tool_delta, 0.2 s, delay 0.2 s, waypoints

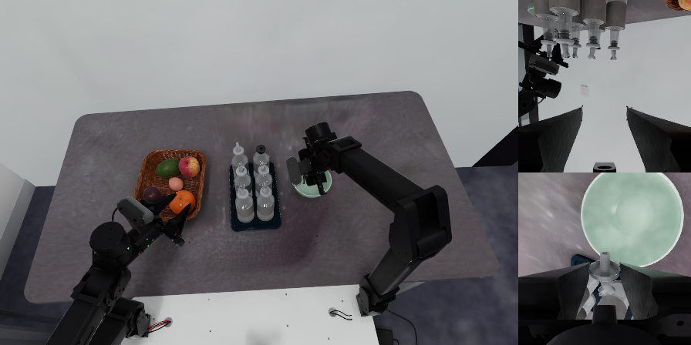R 134 800 487, -20 92 35, 24 39 -89, 32. L -204 675 319, 59 15 79, -81 5 59, 49. Camera 920, -1 86 51, 100 1 0

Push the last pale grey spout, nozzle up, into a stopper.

R482479489519478528468 L500500500500500500501
